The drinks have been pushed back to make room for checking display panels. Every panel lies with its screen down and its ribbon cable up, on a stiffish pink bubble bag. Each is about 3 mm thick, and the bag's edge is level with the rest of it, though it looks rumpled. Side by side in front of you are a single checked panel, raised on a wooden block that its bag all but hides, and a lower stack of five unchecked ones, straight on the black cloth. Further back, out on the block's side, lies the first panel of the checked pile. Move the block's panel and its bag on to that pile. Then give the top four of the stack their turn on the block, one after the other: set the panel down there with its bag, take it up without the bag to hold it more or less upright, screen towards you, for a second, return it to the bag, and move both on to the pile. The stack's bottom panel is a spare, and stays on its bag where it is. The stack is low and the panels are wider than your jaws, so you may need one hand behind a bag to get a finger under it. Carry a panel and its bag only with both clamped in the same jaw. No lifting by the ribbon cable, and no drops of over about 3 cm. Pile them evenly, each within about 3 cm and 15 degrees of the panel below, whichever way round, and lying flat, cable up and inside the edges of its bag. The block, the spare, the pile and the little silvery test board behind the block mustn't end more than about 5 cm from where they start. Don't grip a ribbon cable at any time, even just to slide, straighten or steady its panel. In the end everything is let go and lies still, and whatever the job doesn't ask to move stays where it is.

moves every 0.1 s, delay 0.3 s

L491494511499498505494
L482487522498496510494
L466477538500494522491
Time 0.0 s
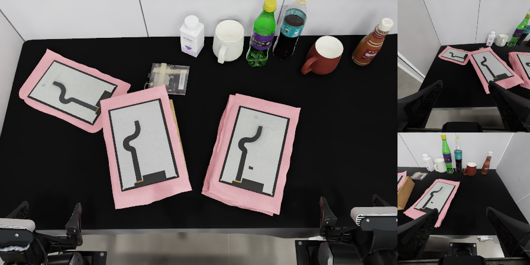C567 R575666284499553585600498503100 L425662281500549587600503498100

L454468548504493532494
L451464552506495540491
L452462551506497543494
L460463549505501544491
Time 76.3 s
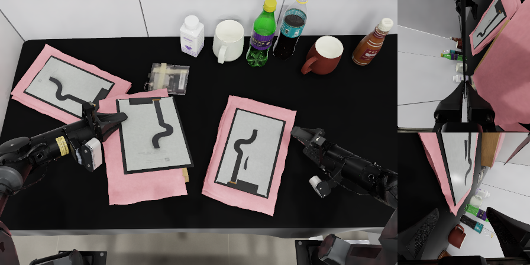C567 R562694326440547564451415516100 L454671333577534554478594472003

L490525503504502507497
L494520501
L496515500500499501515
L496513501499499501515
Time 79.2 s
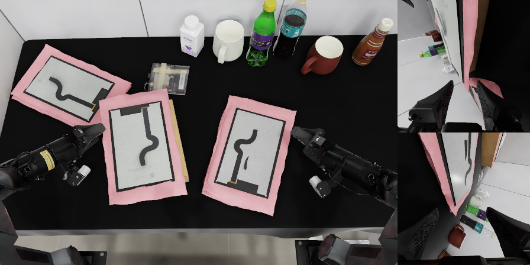C567 R562694326440547564451415516100 L435693332563546563449586488049

hold
L512505501501501498500
L524511502501502496500
L533511504501502497500
L536507505
L523498504501500499492
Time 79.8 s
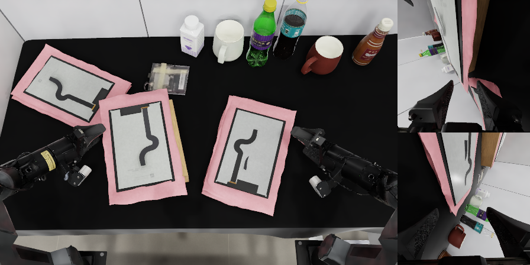C567 R562694326440547564451415516100 L437695332564544563451586489049

L510491502500500500492
L503481501500500498483
L503473501501501497487
L506468501502501496479
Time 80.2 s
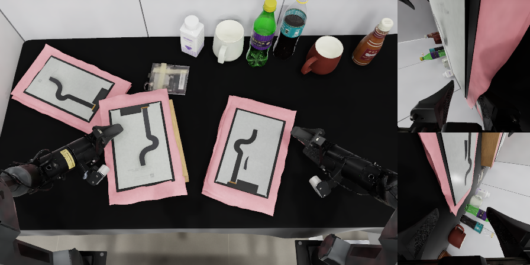C567 R562694326440547564451415516100 L446697334565543563452587489042

L508466502503501494485
L511468502503502494476
L512470502503502494483
L511479502501501497490
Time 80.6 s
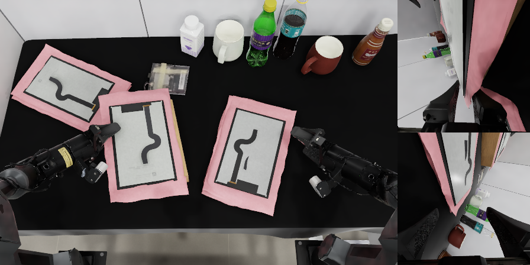C567 R562694326440547564451415516100 L446690334565542563455589488017

L509488501500501501495
L507485501500501501495
L505481500501501501495
L503473500
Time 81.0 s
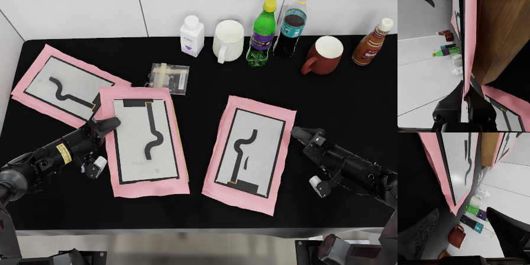C567 R562694326440547564451415516100 L449682335568536564461591490005

L503466500
L504471500
L504480500
L504488500
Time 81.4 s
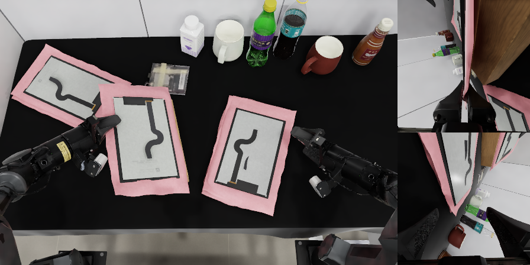C567 R562694326440547564451415516100 L449679335567538564459591489005

L503489500
L503489500
L503489501
L503491500
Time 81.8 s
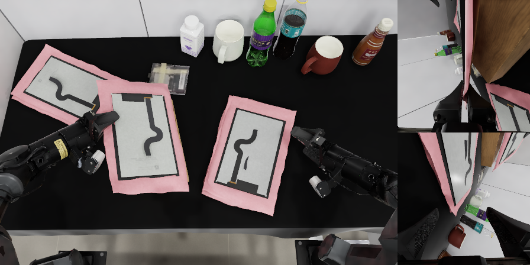C567 R562694326440547564451415516100 L450675335567538563459591489005

L503494500
L502497499
L501498499
hold
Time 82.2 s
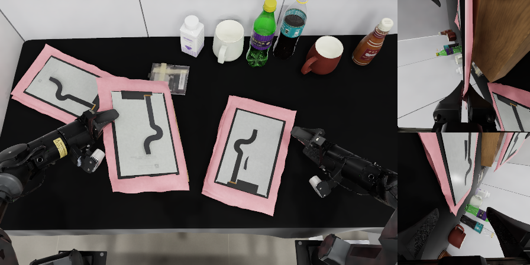C567 R562694326440547564451415516100 L450673335568537564459591490005

hold
hold
hold
hold
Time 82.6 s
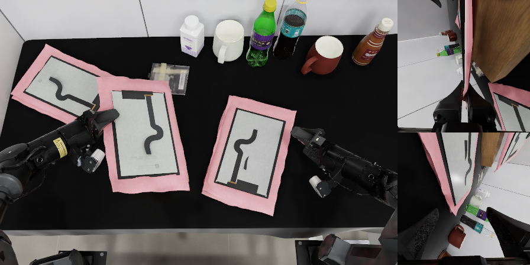C567 R562694326440547564451415516100 L450672335568537563460591491005

L493488509504496501496
L487476518509493502496
L469472536511483501496
L452473551511475500496
L436483557508468499496
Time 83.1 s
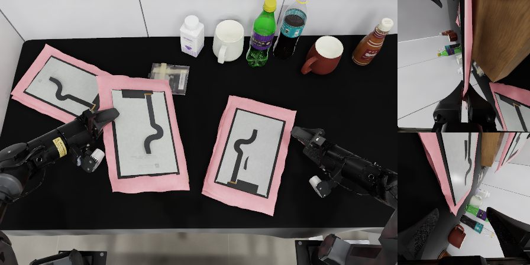C567 R562694326440547564451415516100 L450669336567535565459591494005

L428494558505466498496
L423510552500466497496
L420519547497466497496
L419531538494467496496
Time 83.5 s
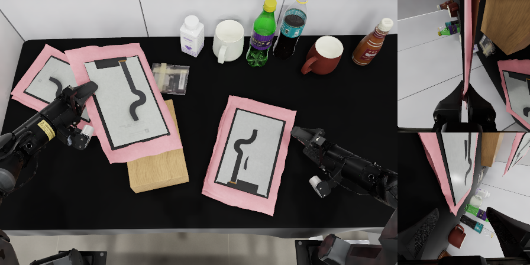C567 R562694326440547564451415516100 L434661352546525585461592493005

L420539531492468496496
L427549522491471496496
L433555515490473496496
L449554507491480498496
